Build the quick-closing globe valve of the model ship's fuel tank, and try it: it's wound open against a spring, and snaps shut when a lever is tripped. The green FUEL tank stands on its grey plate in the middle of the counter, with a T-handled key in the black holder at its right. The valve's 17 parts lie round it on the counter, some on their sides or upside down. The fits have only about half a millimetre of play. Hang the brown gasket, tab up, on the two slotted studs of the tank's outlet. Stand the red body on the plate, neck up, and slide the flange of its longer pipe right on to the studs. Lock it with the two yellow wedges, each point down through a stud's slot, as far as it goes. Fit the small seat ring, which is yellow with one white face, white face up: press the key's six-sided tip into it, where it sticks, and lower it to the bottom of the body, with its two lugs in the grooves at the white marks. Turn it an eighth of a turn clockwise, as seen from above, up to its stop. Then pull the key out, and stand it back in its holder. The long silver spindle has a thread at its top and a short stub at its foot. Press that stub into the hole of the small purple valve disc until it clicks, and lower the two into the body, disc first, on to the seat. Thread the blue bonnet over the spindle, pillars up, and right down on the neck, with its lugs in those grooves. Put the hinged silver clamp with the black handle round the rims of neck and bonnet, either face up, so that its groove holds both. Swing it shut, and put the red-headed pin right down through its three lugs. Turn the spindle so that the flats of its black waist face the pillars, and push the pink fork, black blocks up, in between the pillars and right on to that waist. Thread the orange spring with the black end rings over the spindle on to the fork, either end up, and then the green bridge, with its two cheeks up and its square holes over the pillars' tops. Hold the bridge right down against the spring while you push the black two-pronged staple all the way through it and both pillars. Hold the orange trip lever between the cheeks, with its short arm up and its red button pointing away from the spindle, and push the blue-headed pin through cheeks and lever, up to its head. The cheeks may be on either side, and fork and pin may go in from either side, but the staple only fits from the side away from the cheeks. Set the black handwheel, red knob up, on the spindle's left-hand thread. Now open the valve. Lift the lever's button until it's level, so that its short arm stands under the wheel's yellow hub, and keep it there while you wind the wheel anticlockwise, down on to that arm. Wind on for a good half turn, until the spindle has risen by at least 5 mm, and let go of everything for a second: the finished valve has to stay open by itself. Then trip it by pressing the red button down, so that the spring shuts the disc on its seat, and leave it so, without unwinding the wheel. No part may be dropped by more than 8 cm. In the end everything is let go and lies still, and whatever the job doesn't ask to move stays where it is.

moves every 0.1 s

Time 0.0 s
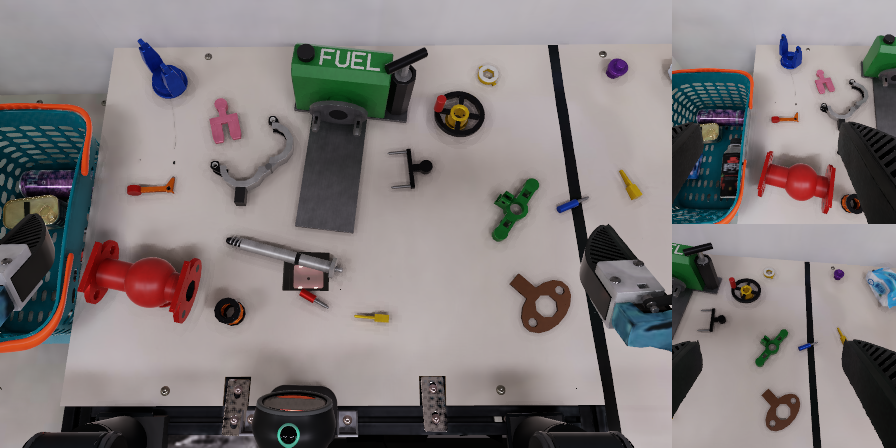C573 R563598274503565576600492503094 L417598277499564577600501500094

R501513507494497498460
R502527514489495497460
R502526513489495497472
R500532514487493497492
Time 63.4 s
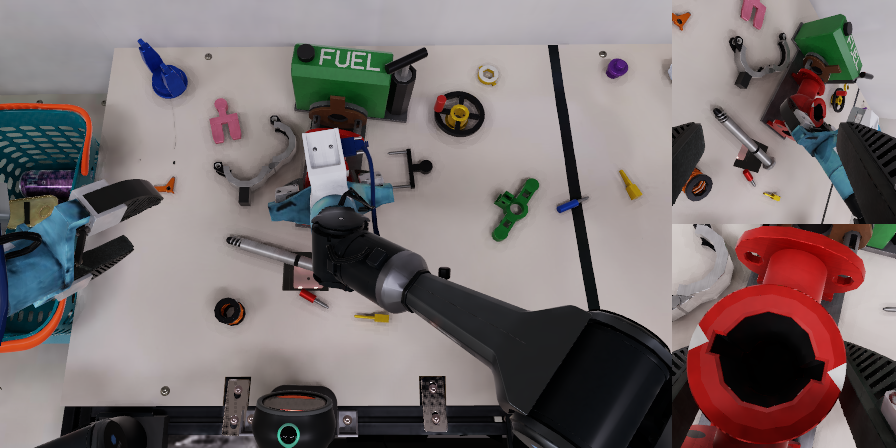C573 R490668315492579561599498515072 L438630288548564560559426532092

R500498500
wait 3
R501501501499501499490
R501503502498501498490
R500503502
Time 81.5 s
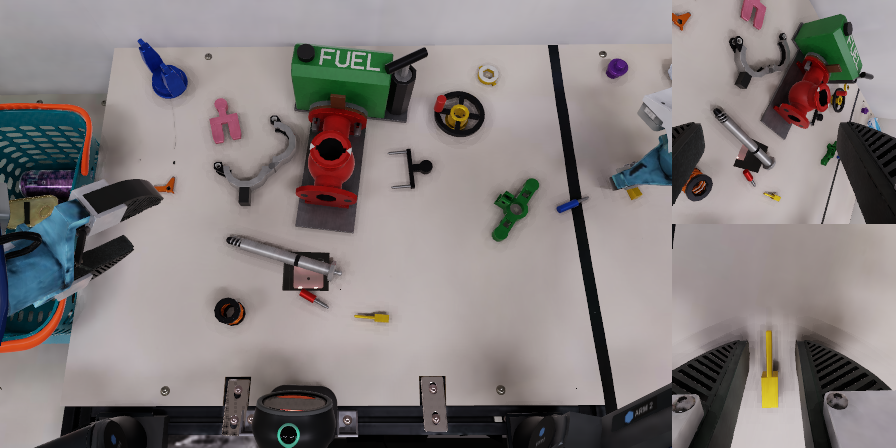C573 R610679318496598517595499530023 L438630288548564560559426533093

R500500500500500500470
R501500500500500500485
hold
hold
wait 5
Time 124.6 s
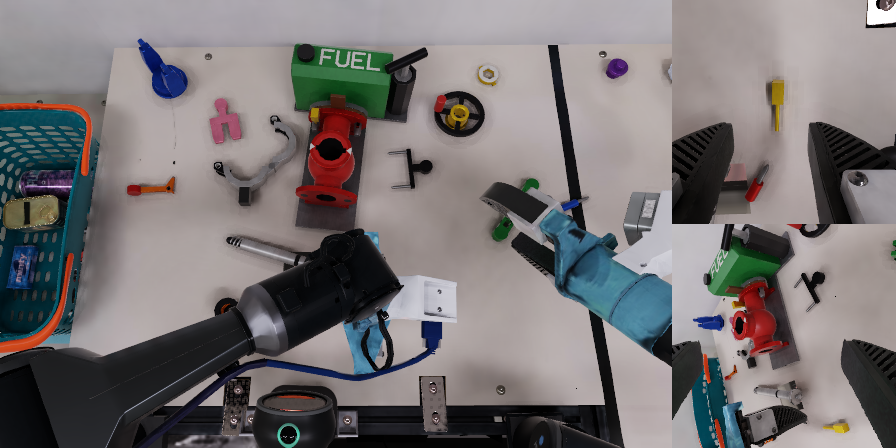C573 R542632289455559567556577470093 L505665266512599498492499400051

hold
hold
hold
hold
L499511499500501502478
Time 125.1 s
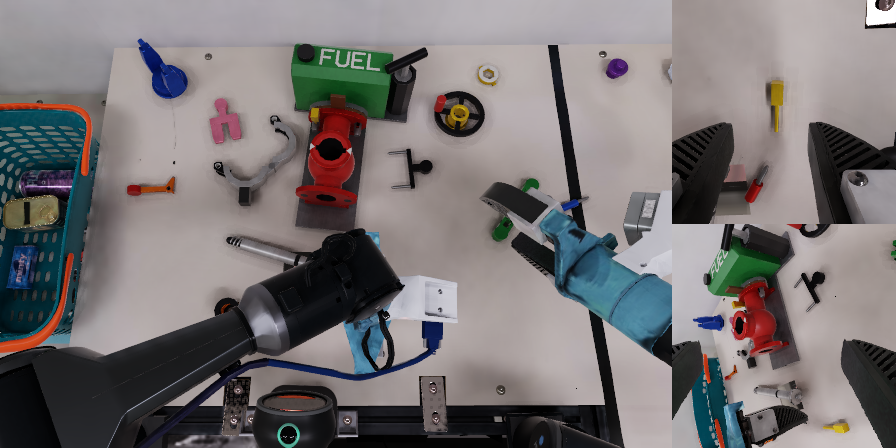C573 R542632289455559567556577470093 L505665265511599498492499400047

L498520499500502503478
L498524499500503503487
L498524500501503502500
L499521502
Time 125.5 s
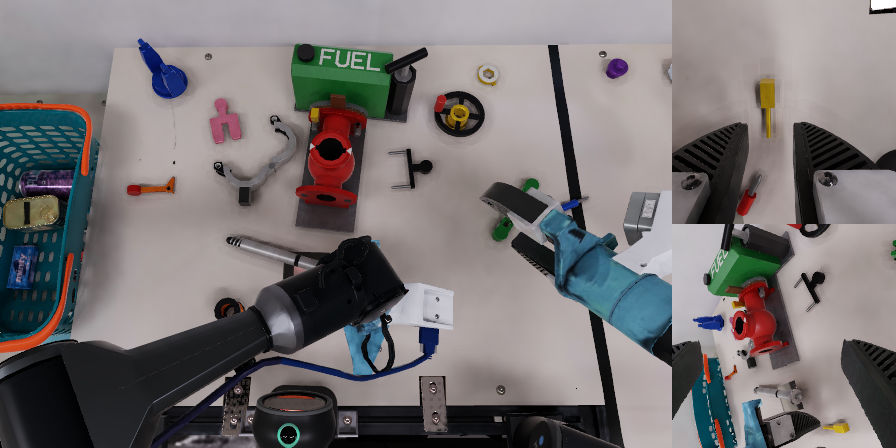C573 R542632289455559567556577470093 L504671264508600496489497401030

L500517502
L500514502502501500500
L501512502
L500509503
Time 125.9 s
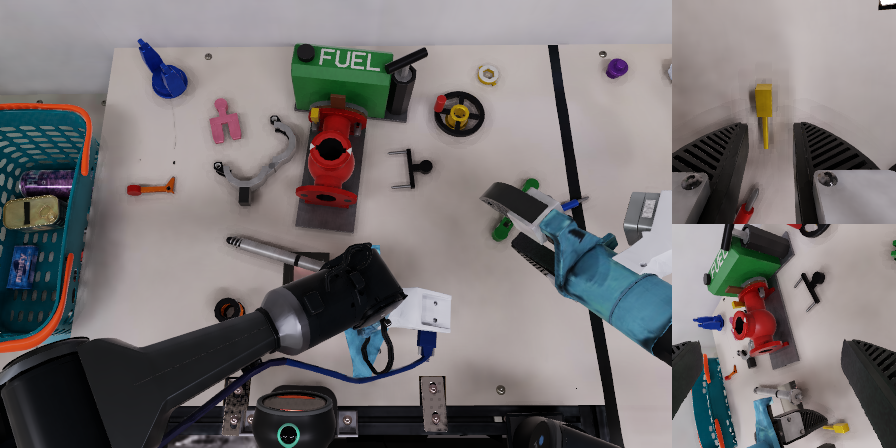C573 R542632289455559567556577470093 L505675264507600496488497401030

L500509503
L500510503
L500511503
L500509503
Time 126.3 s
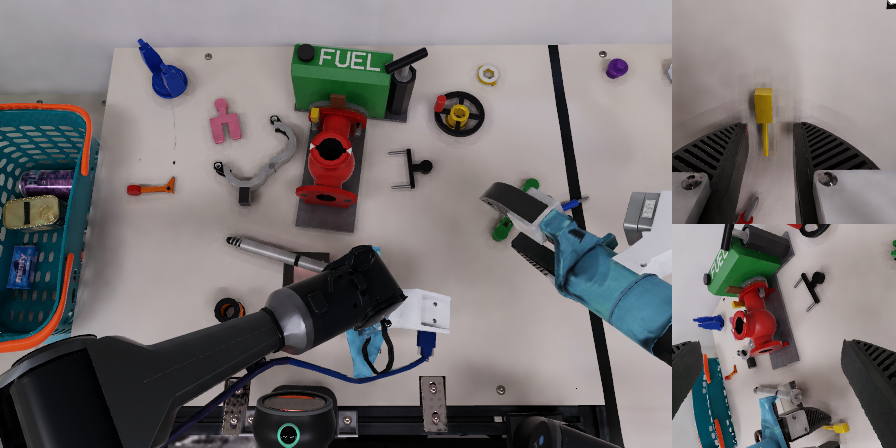C573 R542632289455559567556577470093 L505677264507600496488497401030

L499506503
L499504503
L499503503
L499503503
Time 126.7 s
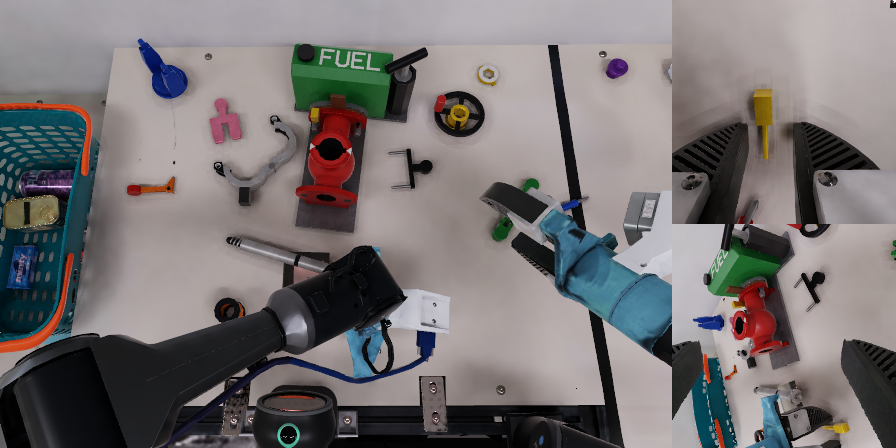C573 R542632289455559567556577470093 L505678264507600496488497401030

L499503503
L499502502
L499501502
L499501502
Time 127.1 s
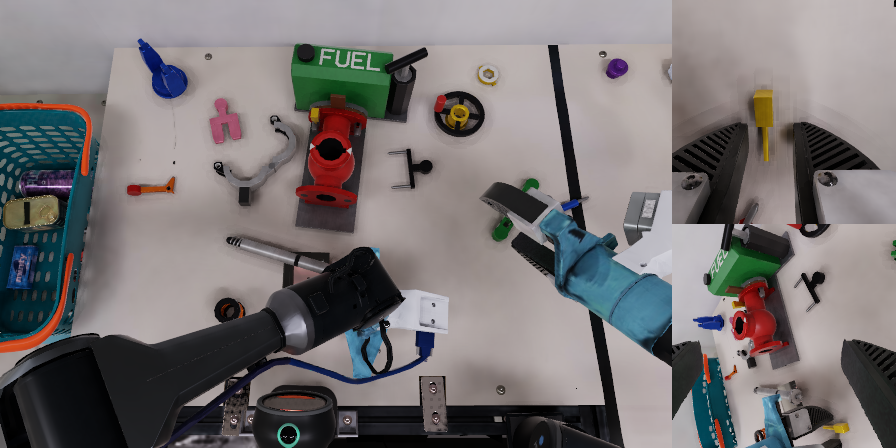C573 R542632289455559567556577470093 L505679264508600497488498401030

hold
L500500501500500501470
L500500501500500501470
L500500500500500500484
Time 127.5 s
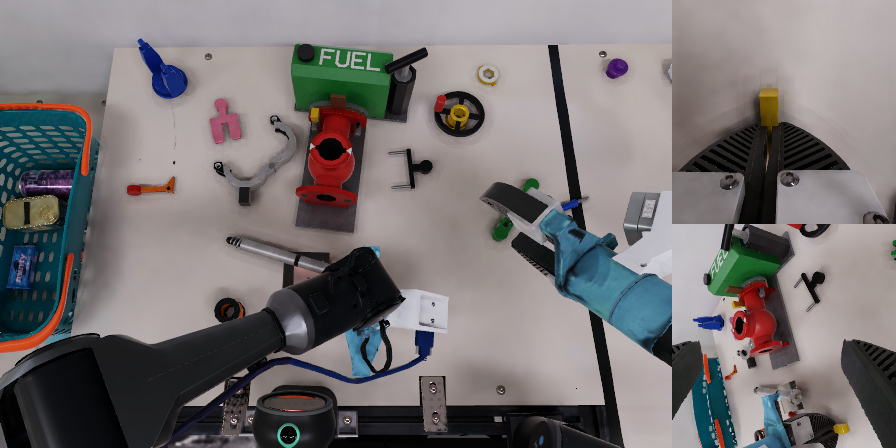C573 R542632289455559567556577470093 L505679265507600498488499401003

hold
hold
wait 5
R512510501498502493460
R524520501495504487460
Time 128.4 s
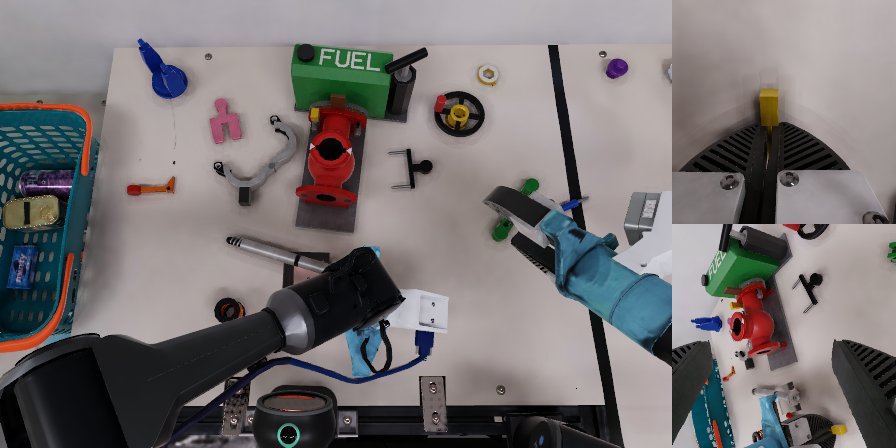C573 R543633289458560568558575469070 L505679265507600498488499401003

R522518501496504488460
R527519501495504486467
R533521502495505483480
R529518502496504485492
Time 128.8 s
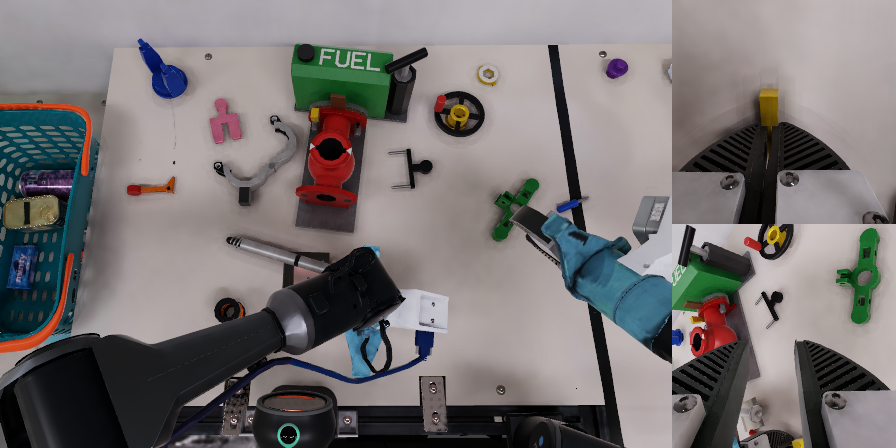C573 R551638288471569567568564463029 L505679265507600498488499401003

R533516503497504483500
R538516503496504481500
R530513503497504485500
R534510504498504483500
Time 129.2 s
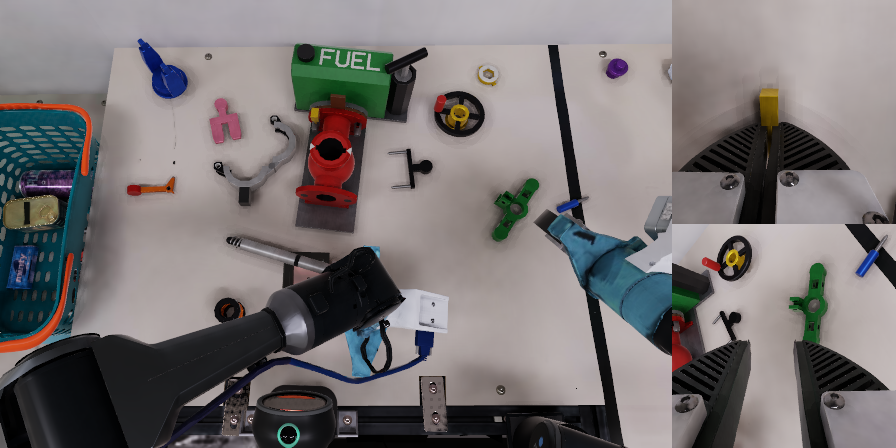C573 R561642289487574566576550459028 L505679265507600498488499401003

R539507506499503481500
R545505508499503477500 L500491500
R546501510500502475500 L499481499
R545494513502501474500 L495476504502500500497
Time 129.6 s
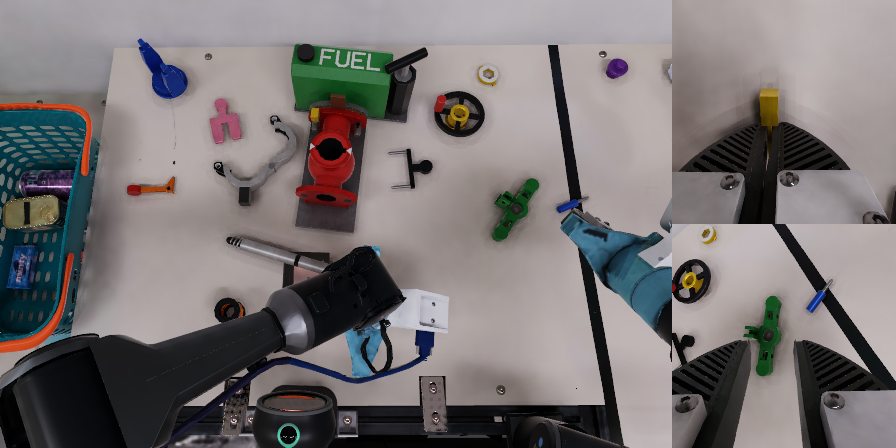C573 R574645290506576565585530456028 L504677264507600498488498401003

R543489516504499474500 L492473509504499499497
R538483519506497474500 L490477513506499499497
R534480521506496475500 L488483515507499499497
R528476523507495475500 L485489515507499500497
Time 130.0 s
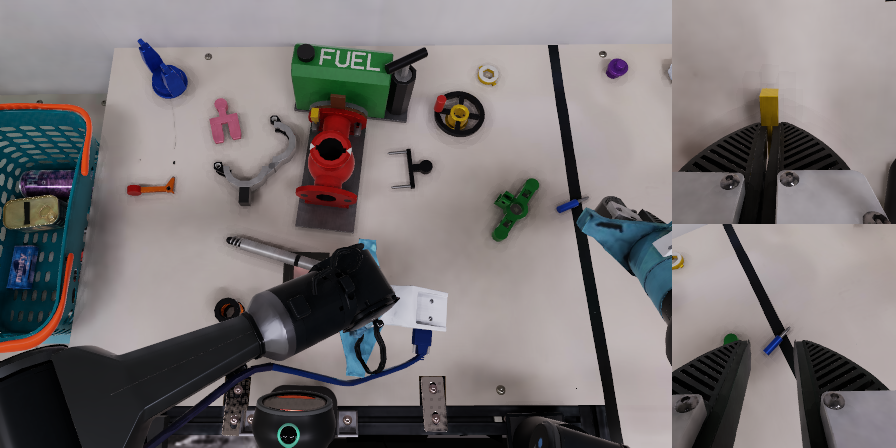C573 R585642294524569568591507460028 L502672266508600501487502401003

R524474524507493476500 L484493515507499500497
R515472527508490478500 L485494515507499499497
R507472529508487479500 L488493516507499498497
R498474530508485480500 L490493516507499498497
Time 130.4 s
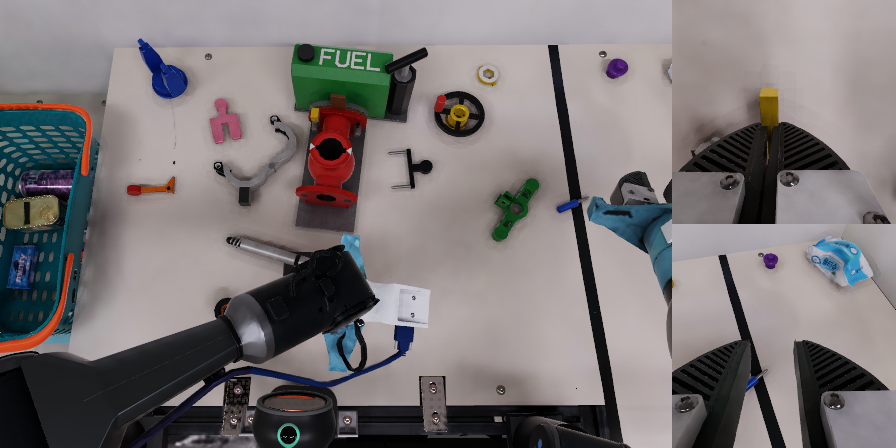C573 R590635301531558575595488470028 L497671269507600506488507401003

R492475530508483480500 L490493516507499498497
R487476529508482481500 L489493516508499498497
R484478528508482482500 L489494516508499498497
R481480527507482482500 L489494516508499497497
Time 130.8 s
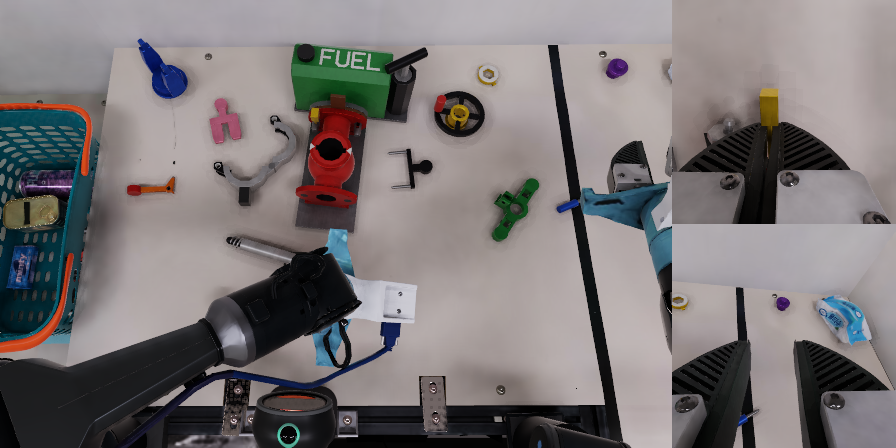C573 R586629309526545585595471486028 L493671272508599512488512402003

R479482526507482482500 L489494516508499497497
R477483525507482481500 L488494515508499497497
R476483525508482481500 L489494514508500498497
R472485523509483482500 L488494514508500498497
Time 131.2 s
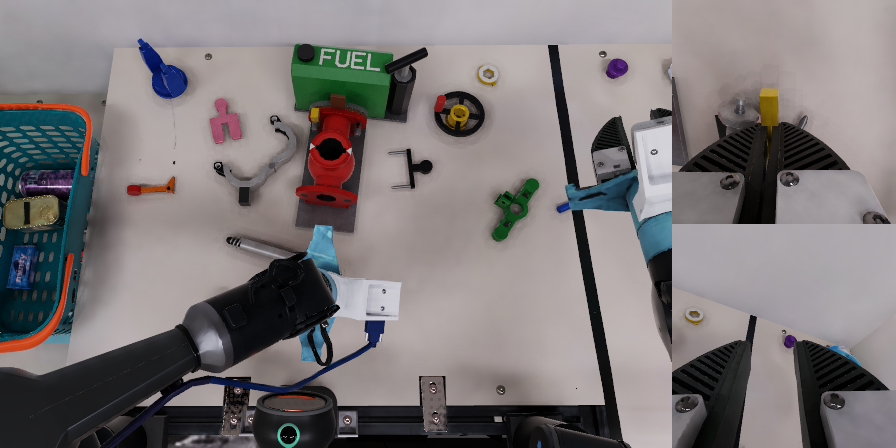C573 R579624316516535592588453503028 L489671274509598517488518402003

R470488521509483484500 L488494514508500497497
R465494517507481485500 L486494515508500497497
R459500514506480487500 L486493514508501497497
R454507510504478489500 L487493513508501497497
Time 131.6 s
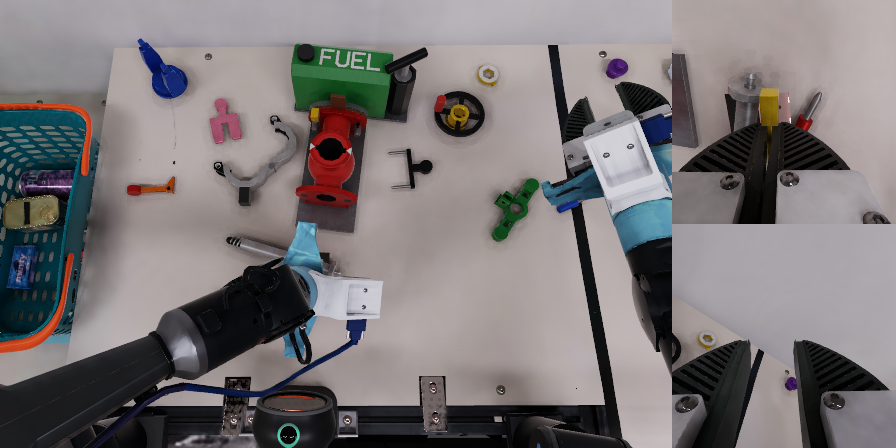C573 R568622322501526597577439516028 L484671277510597523488524404003

R452510506503478491500 L488494512508501497497
R462510504501483493500 L492494511507501497497
R462512500500483495500 L492494510507501497497
R461515498500483497500 L491494510507501497497
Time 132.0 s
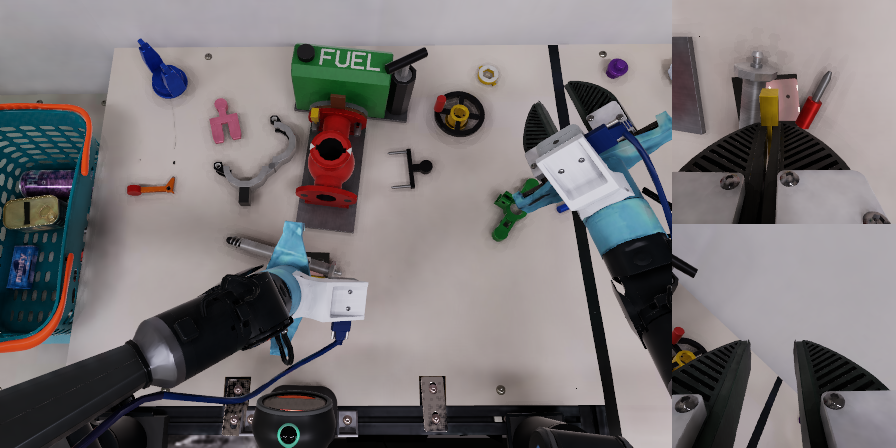C573 R556624322484524596567432529028 L481671279512595528486529405003

R461516496499483498500 L491494509507501497497
R460518493498482499500 L490494510507502497497
R459519490497482500500 L490494510508502497497
R459520488497483500500 L490494511508502496497
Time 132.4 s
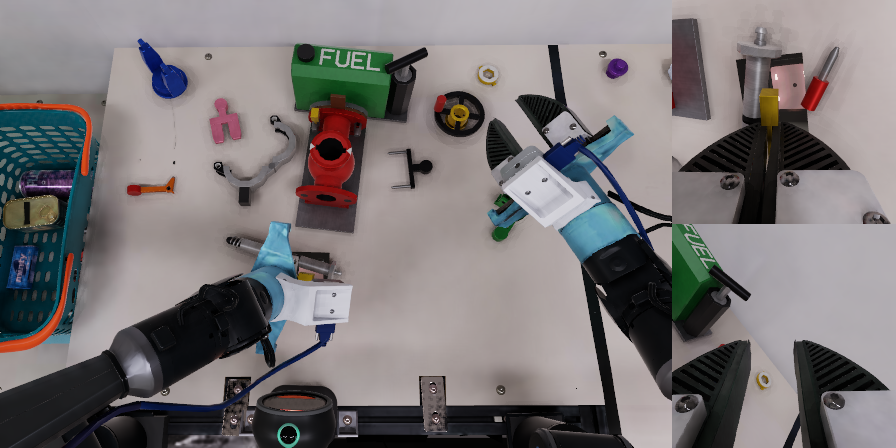C573 R544629320467526591559431541028 L477671280514594533485535407003

R459522485496482500500 L491494511509503495497
R460522483495482501500 L491494512510503494497
R461522482495483501500 L492494512510504494497
R462522478494482501500 L495493513510504493497
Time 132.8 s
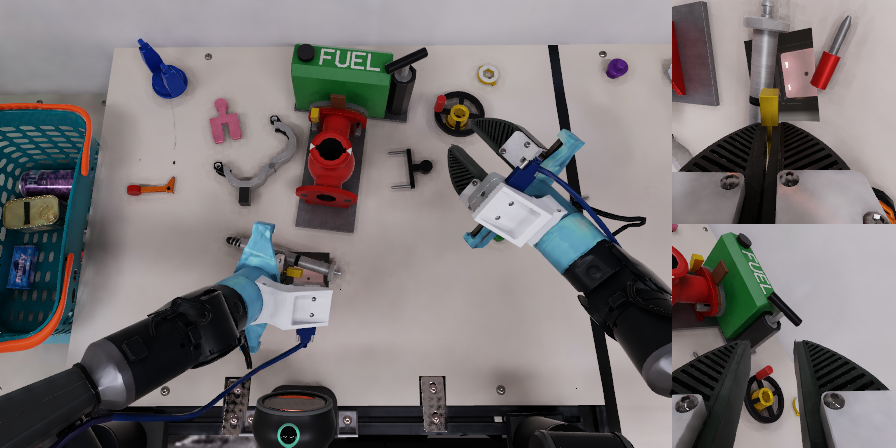C573 R532635315451530582550432554028 L473671282519590539483542411003

R463522476494482502500 L498492514510505491497
R468519478494484502500 L501491513509504491497
R470518477494485502500 L507488518511506488497
R471517476494486502500 L512484523514507484497
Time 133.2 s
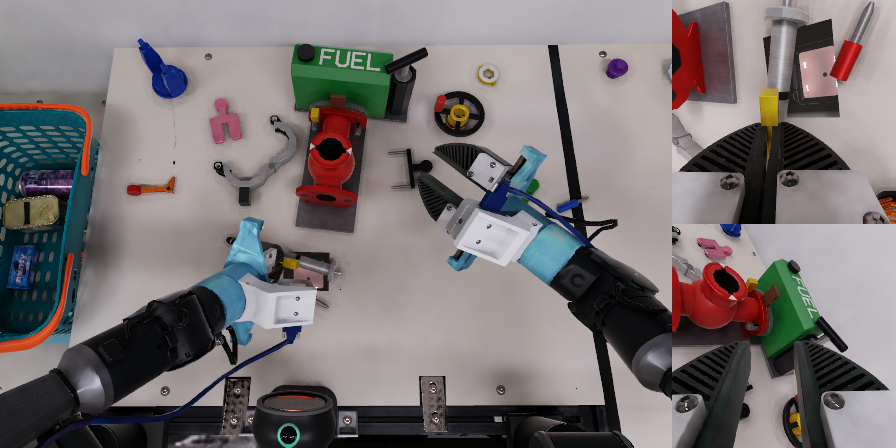C573 R523640308438533571540436565028 L472670286529584546484551416003

R472518474493486502500 L521479527514509479497
R472518473493486502500 L528475527512509477497
R474517471493486503500 L534475523507511475497
R475516470493485503500 L535478518503512475497
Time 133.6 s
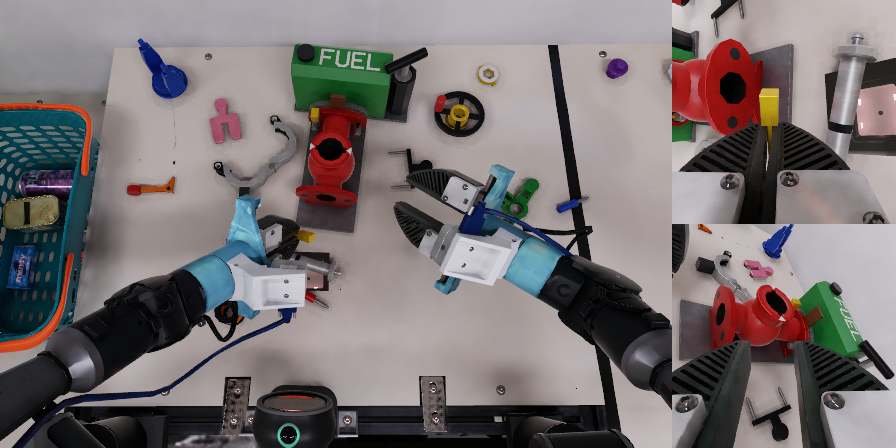C573 R515644300428535560531440574028 L480665295552569551491564423003

R476516469492485503500 L533484506497514477497
R477515468492485502500 L531485497493515478497
R479514468491486502500 L524489489490515481497
R482513470492488502500 L518492484489514485497
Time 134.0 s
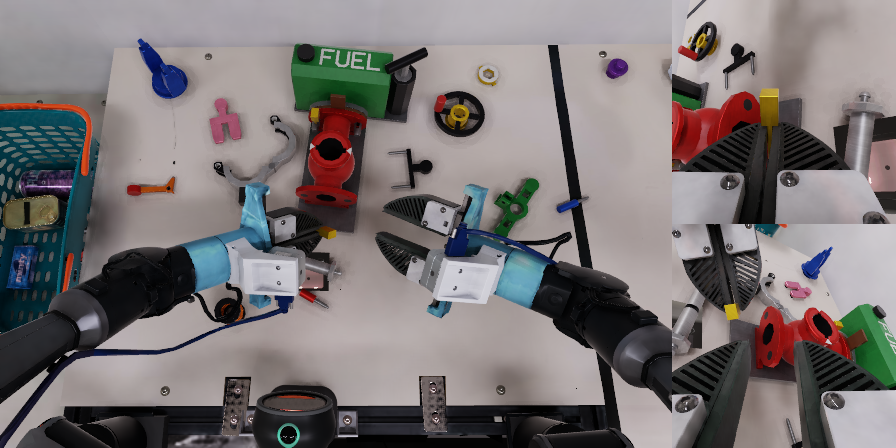C573 R508648291419537546521445581028 L488662294572559537494559419003

R485511474493490502500 L513494484489512489497
R490509482494493502500 L509494490493508493497
R492507485495494502500 L506495491494506494497
R493507486495495502500 L504496492494505495497
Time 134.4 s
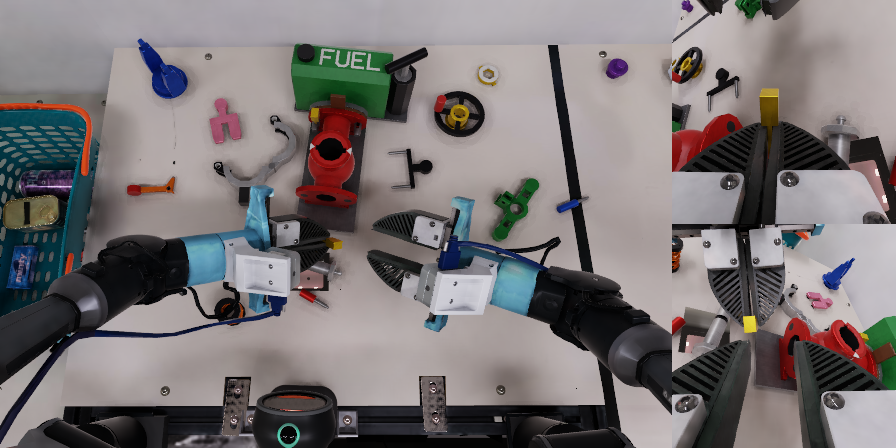C573 R506650286416538539516448584028 L490662290579556526491552415003

R493506485495495501500 L503497492494505495497
R494506486495495501500 L503496492495505496497
R494506486495495501500 L503496492495505496497
R494506486495495502500 L502496493495505496497
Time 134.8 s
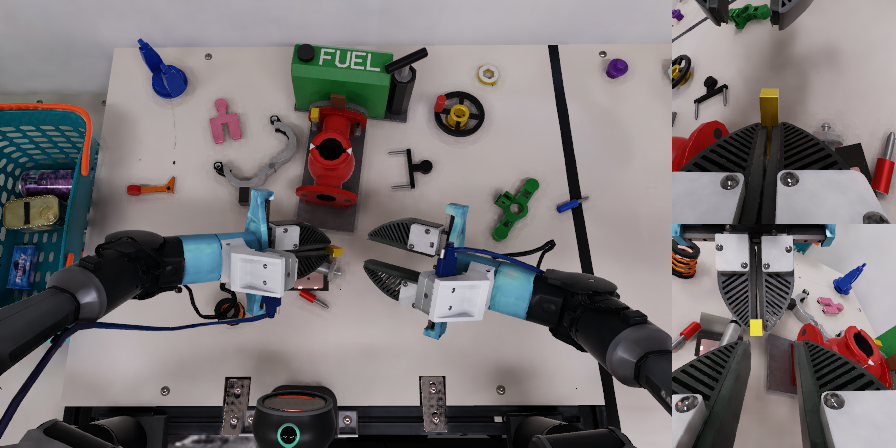C573 R504650283414538535512450586028 L490662288582554519489547412003

R494506486495495502500 L502497493495504496497
R495505489496496501500 L502497495496503497497
R496504492497497501500 L502496497498502498497
R497504494497498501500 L502496499
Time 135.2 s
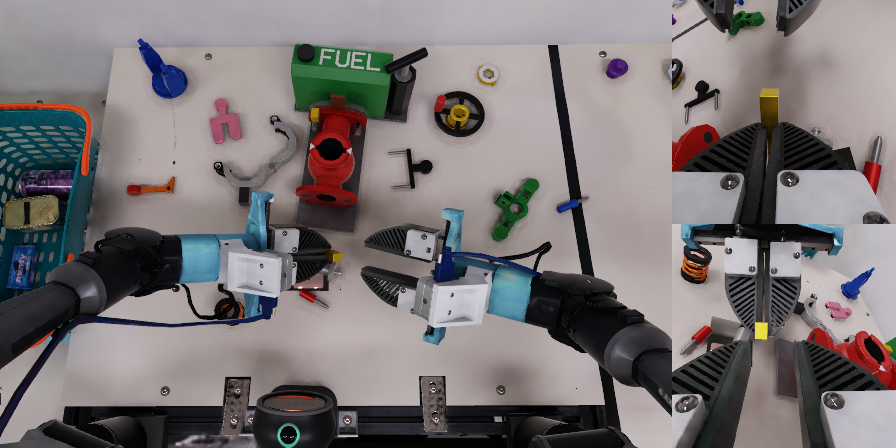C573 R503651281413538532510452587028 L490663286583553515488544411003

R498504495497499501500 L502496500
R498504495497499501500 L502495500
R498503495497499501500 L501496500
R499502497 L501496500
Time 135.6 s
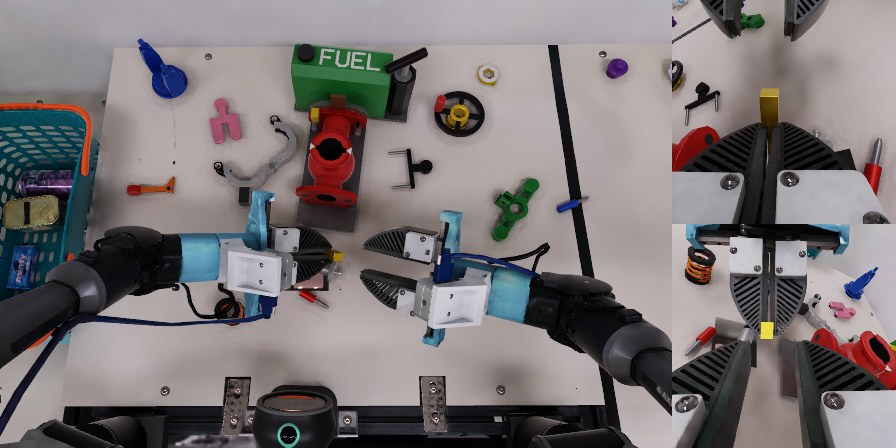C573 R503651281413538531510453588028 L491662286584553515488544411003

R499501498 L501497500
hold
hold
hold
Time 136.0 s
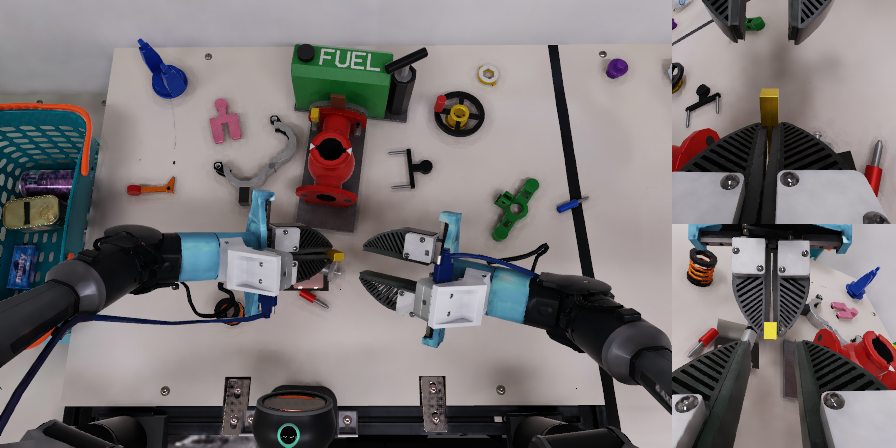C573 R503652280413538530510454588028 L491662286584553514488544411003

hold
R492504502
R486508504500499501500
R484509507
R491505509
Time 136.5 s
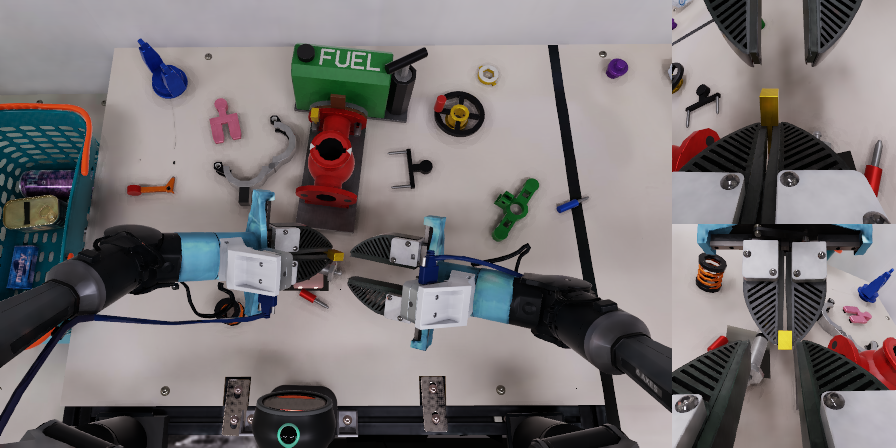C573 R498655279411538527508457590028 L491662286584553514488544411003

R493502511503502500500
R493501511503502500500
R492502512502502500500
R493501512503502499500
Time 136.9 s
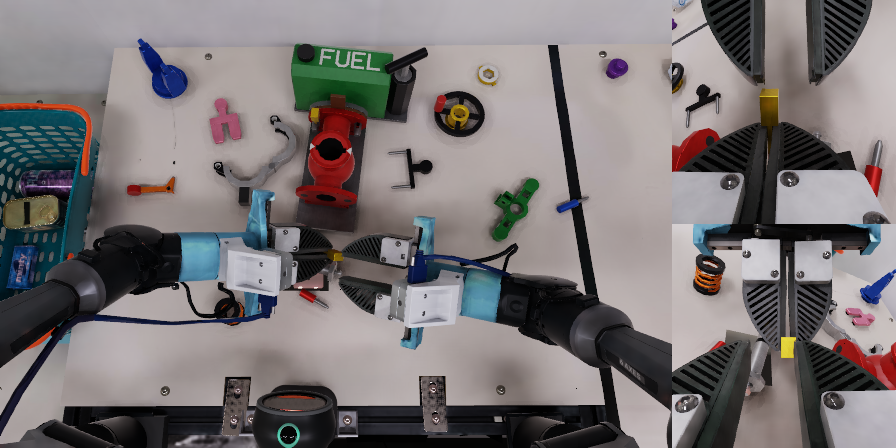C573 R496656279411537527509457590028 L491662286584553514488544411003

R495500512503502499500
R495500512503502499500
R494501511503502499500
R494501510
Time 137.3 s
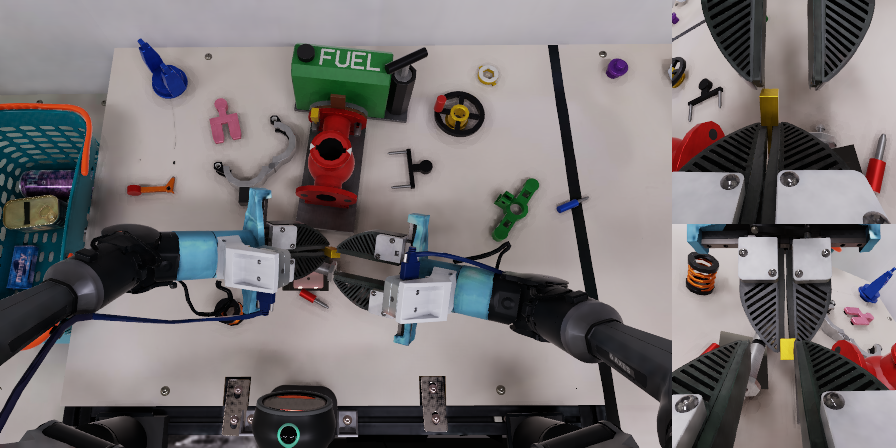C573 R494657281412537528510457590028 L490662287583553516489544411003

R495499509 L503499497
R496498507 L504498496
R497498507 L504497496
R497497506 L504497496499502498497
